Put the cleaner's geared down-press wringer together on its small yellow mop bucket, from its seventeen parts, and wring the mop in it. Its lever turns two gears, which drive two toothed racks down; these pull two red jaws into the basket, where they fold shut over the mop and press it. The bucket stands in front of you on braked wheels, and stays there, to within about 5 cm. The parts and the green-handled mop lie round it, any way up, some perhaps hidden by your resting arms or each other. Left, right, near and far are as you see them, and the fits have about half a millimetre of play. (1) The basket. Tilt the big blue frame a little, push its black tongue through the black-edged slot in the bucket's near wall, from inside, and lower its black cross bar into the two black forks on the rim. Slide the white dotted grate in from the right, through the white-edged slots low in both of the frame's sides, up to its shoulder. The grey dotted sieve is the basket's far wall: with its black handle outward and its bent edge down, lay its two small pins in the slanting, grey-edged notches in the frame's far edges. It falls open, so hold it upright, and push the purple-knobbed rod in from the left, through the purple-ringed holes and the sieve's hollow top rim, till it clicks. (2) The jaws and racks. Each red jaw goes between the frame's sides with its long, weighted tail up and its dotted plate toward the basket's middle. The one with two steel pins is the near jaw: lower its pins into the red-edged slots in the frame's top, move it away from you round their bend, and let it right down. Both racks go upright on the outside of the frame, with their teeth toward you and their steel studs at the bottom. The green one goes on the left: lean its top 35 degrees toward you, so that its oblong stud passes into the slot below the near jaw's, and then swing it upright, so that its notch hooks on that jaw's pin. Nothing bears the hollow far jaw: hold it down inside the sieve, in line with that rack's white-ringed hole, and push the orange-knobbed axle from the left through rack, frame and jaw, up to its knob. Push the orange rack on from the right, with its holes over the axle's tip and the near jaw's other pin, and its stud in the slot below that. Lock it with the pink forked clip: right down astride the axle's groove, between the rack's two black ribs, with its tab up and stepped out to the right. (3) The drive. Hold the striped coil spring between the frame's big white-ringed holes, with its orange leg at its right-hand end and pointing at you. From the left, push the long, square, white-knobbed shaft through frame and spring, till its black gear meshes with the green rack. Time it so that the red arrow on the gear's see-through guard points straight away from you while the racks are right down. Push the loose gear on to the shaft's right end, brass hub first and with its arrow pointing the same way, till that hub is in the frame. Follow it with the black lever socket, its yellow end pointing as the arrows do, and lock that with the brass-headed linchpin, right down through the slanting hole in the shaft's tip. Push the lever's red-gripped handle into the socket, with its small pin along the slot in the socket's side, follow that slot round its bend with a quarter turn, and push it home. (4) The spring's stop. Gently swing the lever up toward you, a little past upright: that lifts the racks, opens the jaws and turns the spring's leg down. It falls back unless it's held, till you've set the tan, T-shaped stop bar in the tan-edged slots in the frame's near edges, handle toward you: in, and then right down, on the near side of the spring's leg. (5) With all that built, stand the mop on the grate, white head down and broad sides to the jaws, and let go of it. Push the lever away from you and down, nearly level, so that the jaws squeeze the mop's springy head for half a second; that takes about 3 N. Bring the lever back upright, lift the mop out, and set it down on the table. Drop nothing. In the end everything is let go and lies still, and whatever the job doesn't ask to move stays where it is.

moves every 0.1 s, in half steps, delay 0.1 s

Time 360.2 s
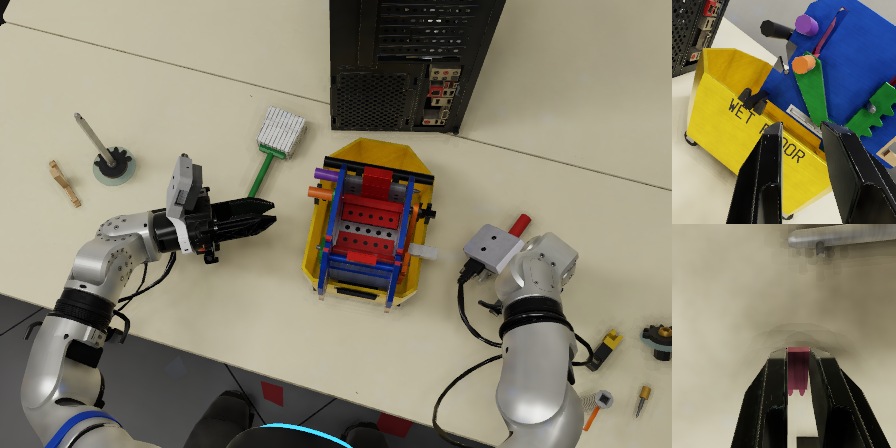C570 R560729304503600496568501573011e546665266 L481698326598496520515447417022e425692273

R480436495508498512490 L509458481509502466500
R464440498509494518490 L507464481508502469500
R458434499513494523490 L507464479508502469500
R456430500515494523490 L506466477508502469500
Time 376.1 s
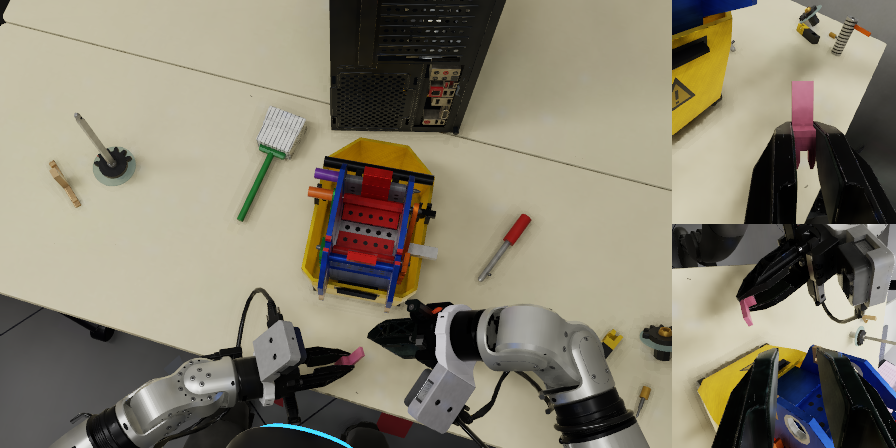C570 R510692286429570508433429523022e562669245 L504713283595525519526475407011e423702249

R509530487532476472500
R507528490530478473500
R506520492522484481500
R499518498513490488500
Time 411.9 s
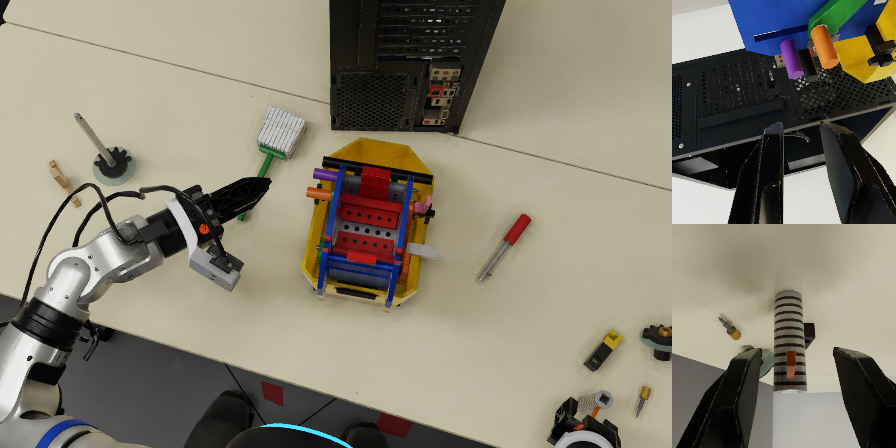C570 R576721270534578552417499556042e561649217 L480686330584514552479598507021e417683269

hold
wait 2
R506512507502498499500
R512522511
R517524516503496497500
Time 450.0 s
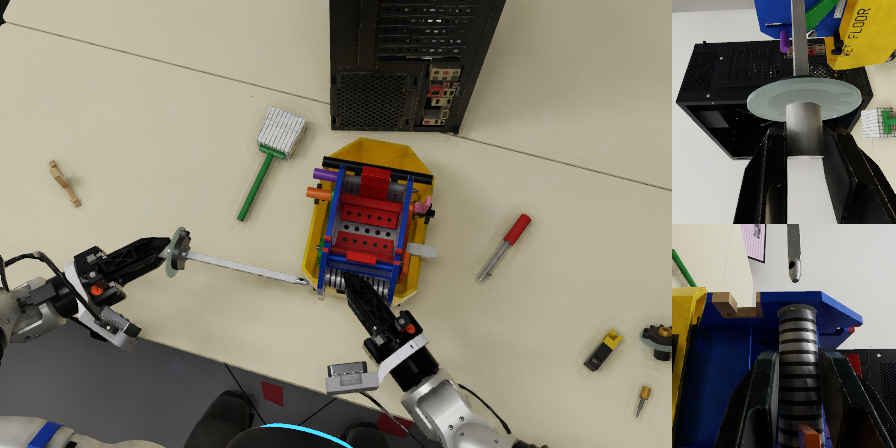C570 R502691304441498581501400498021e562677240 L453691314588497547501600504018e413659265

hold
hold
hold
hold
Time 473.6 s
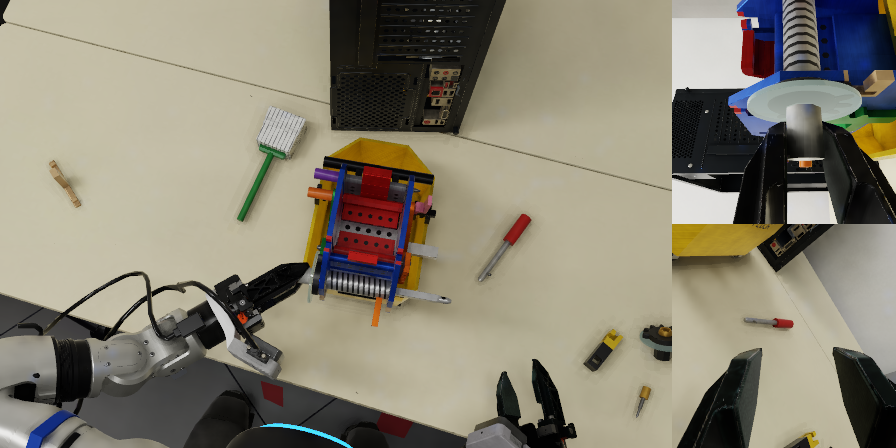C570 R554706281494521597562425521041e563655219 L492691307586499551501600500018e415668271

R575528487487530520500
R565524488488526518500
R570524489490528517500
R576528489489530520500
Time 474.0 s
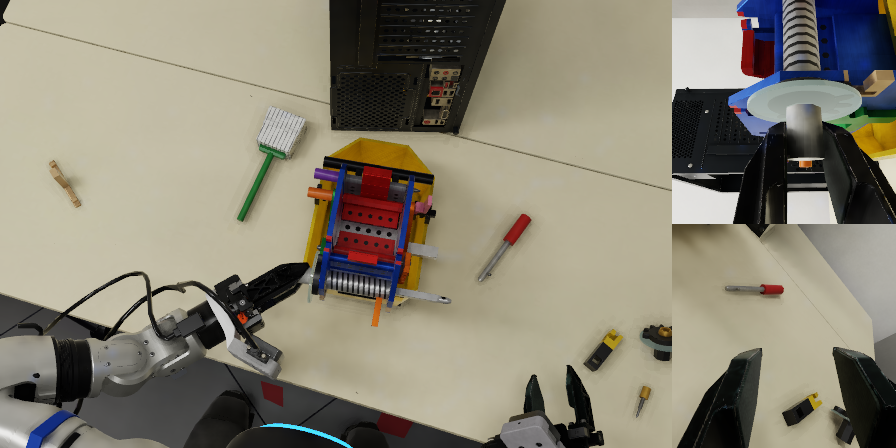C570 R563709280504526596573433515041e564656219 L492691307586499551501600500018e415668271

R570526489490526515500
R574524489492528517500
R581528492493530519500
R577524493494528514500
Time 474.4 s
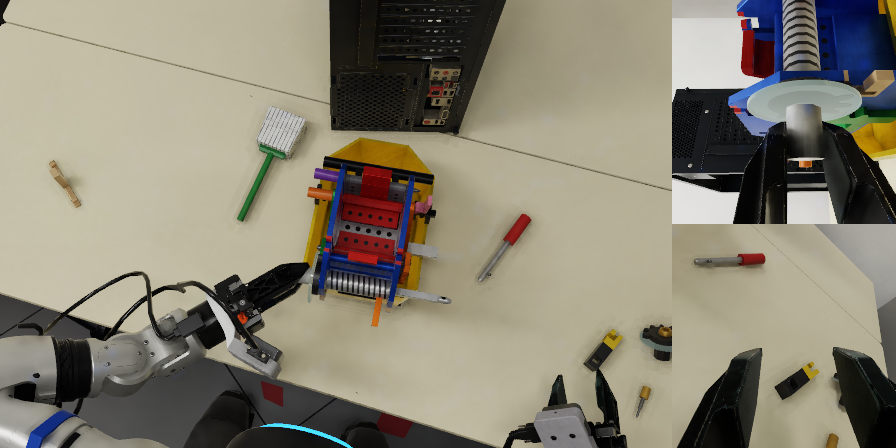C570 R574713280514531594582443506041e564659219 L492691307586499551501600500018e415668271

R579522494494530514500
R586522494494532516500
R577518495496528514500
R577516495497528511500
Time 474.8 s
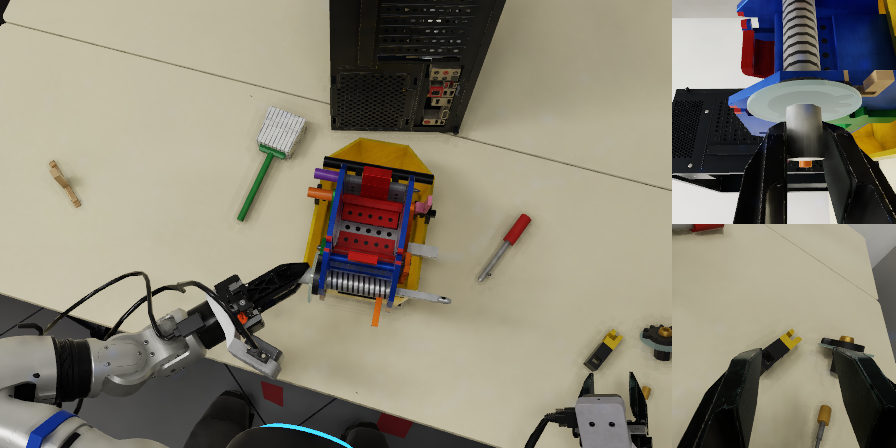C570 R585718280525537590588453495041e565662220 L492691307586499551501600500018e415668271

R574516498497526511500
R574516498497526511500e499524498
R565508496498522507500e499518496
R552506500501516502500
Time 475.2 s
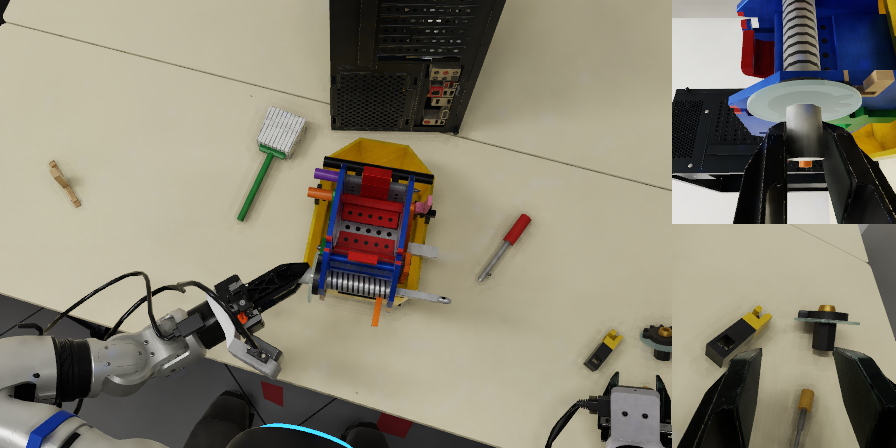C570 R594723280532541585591461484041e565666221 L492691307586499551501600500018e415668271

R540504509502512499500
R534510503499510498500
R531506499498508499500
R530506498499508498500
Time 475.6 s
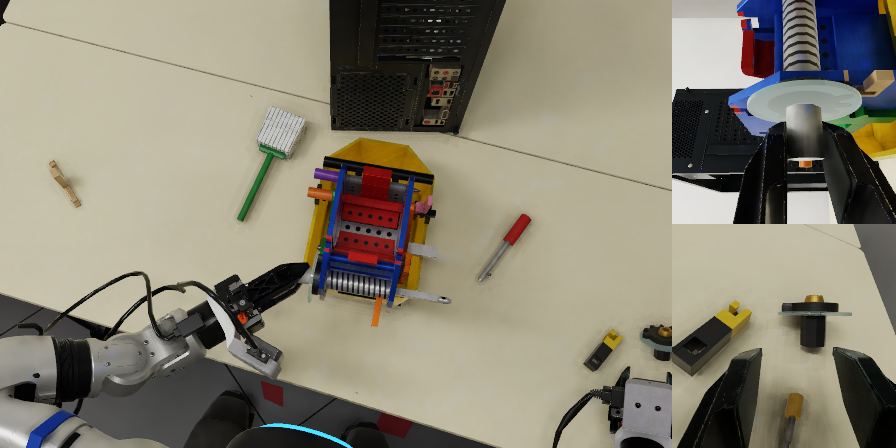C570 R598725282535542584591464480041e565670222 L492691307586499551501600500018e415668271

R529504498499508498500
R529504498499508498500
R529504498499506496500
R524500497499506496500
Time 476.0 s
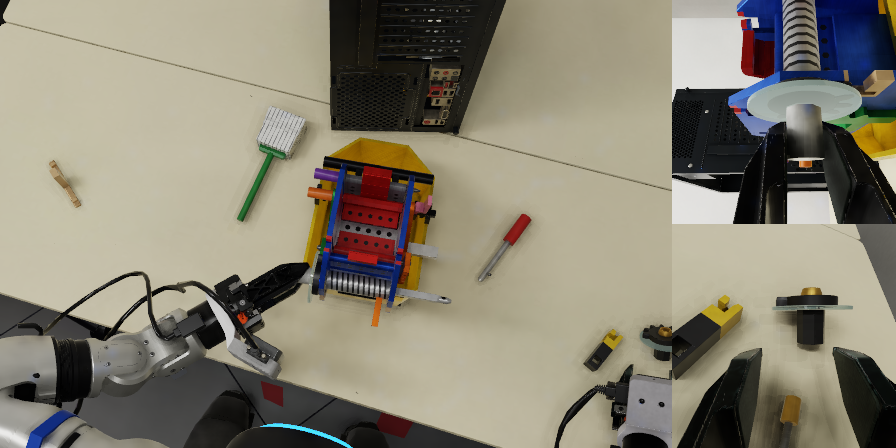C570 R600727283536543583591465478041e564673223 L492691307586499551501600500018e415668271

R521494494499506496500
R519492493
R519490493
R519490493
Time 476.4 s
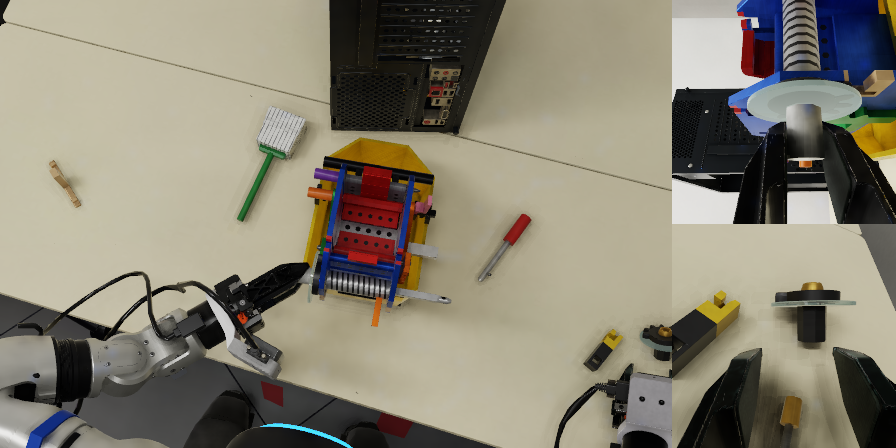C570 R601728283537543582591465478041e564674224 L492691307586499551501600500018e415668271

R519490493
R515492494
R509496495
R505498496
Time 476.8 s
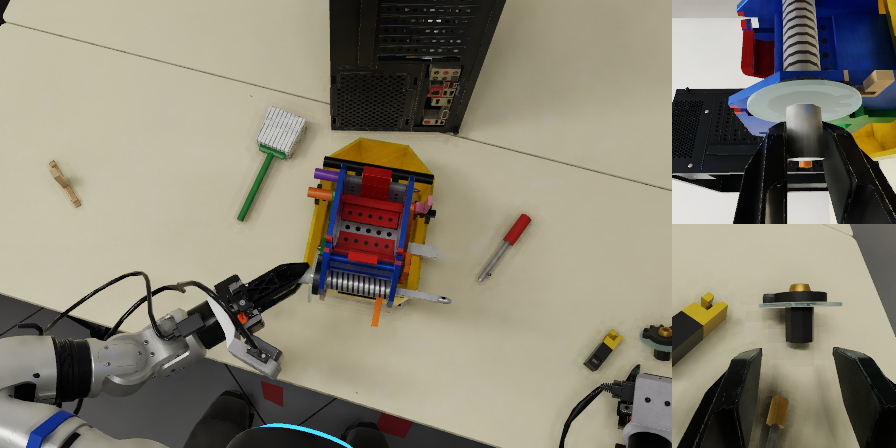C570 R602727283539543582590464476041e564674223 L492691307586499551501600500018e415668271

hold
hold
hold
R506506513499500498500
R511512524501502496500
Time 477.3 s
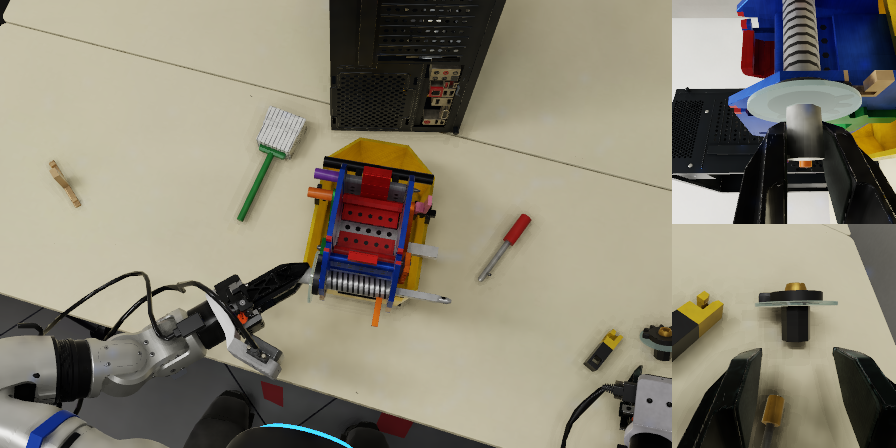C570 R603727282539543582590464476041e564674224 L492691307586499551501600500018e415668271

R514514527500504494500
R507512517
R506510515
R504510515
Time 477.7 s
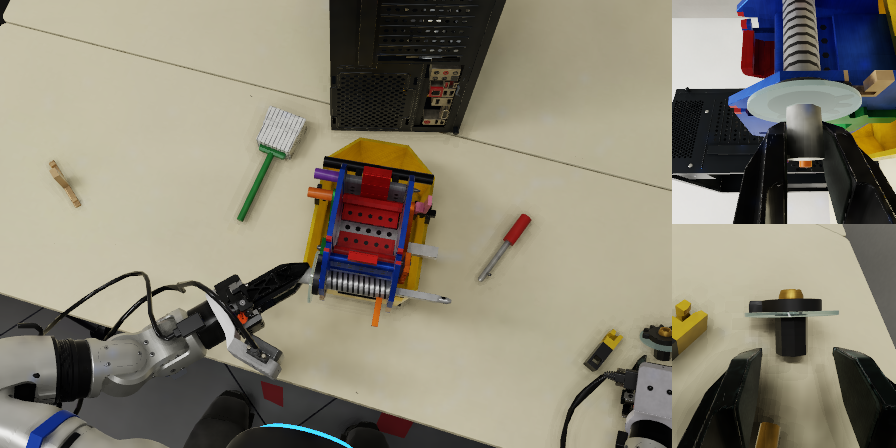C570 R606729286542541581588461473041e564678227 L492691307586499551501600500018e415668271

R504510520
R503508518
R500506515
R501506512
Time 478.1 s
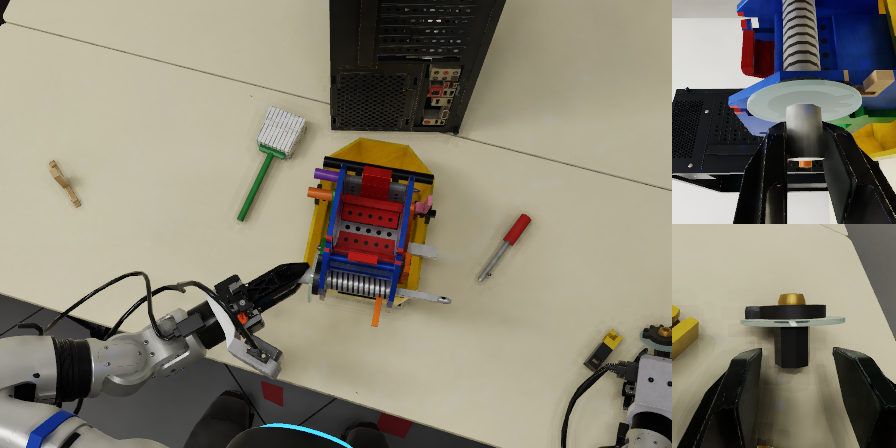C570 R607730288542541581588461473041e563680229 L492691307586499551501600500018e415668271

R501508516
R500506515
R498506507
R495506504498498501460
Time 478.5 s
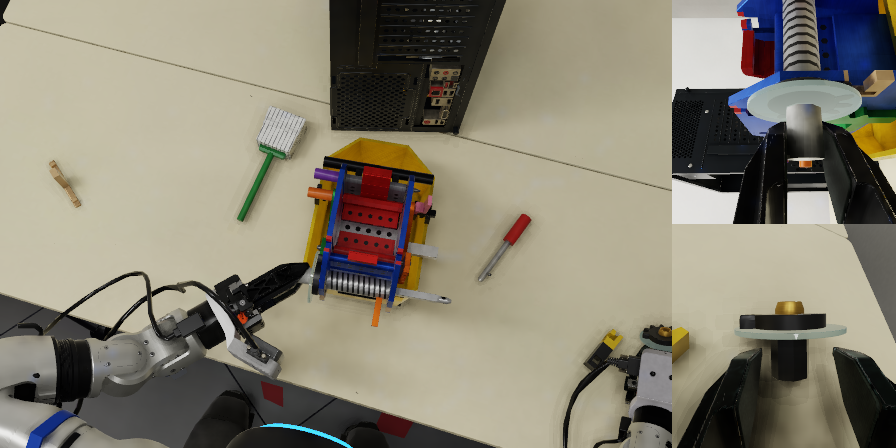C570 R608731290542541581588461474041e562682231 L492691307586499551501600500018e415668271

R493506504498498501460
R493506504498498501473
R493504504500498500480
R493504504500496500480
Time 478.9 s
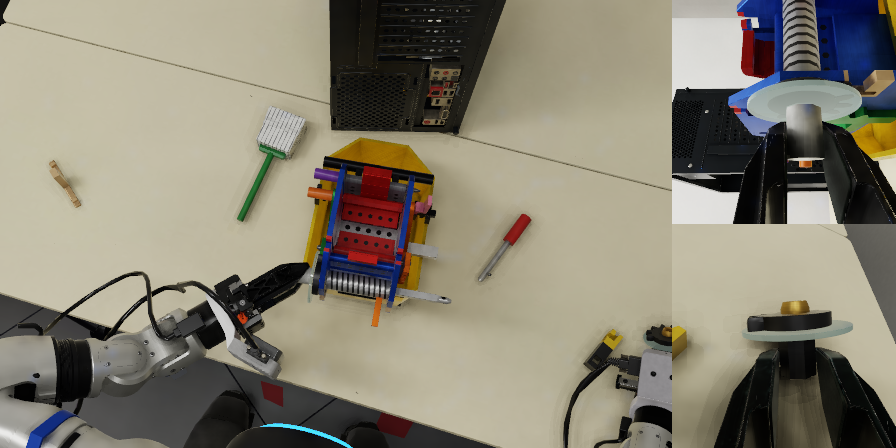C570 R608731290543541581588461473020e562682231 L492691307586499551501600500018e415668271

R493504504498496501480
R494504502
R496504501
R498504499
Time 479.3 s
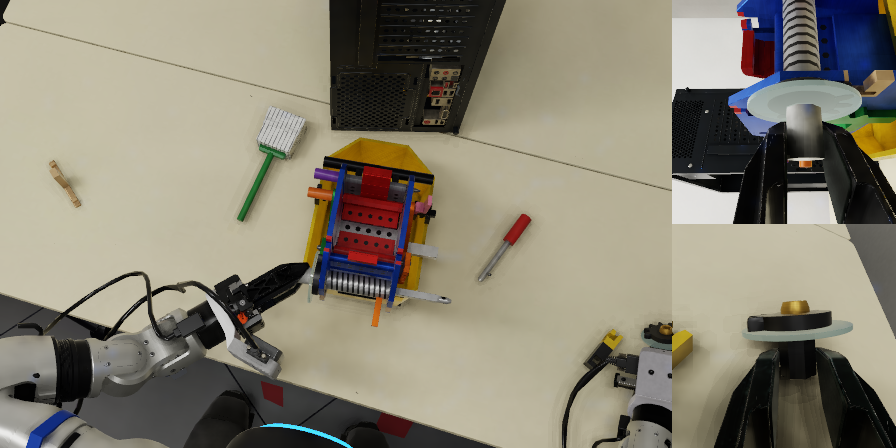C570 R607731291542541581588461474020e562682231 L492691307586499551501600500018e415668271

R499504498
hold
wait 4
R499476498
R499448498
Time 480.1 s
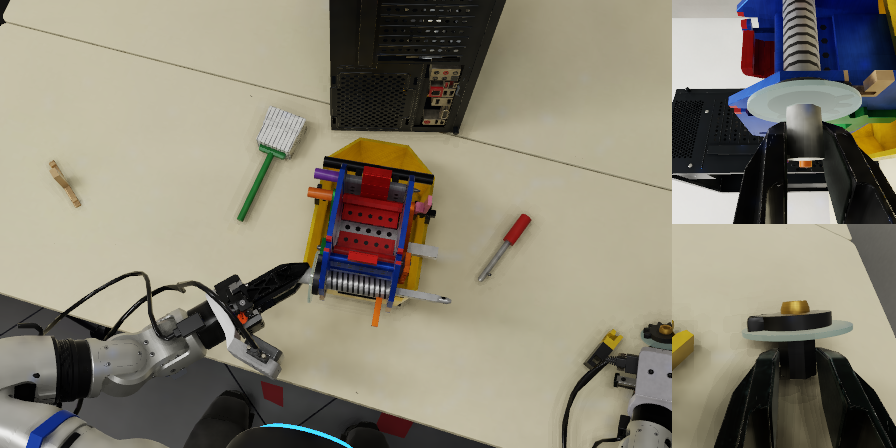C570 R608731290542542581588460475020e562681230 L492691307586499551501600500018e415668271

R491432507515498502490
R488426518530498504490
R488434524545498506490
R493432527553500504490
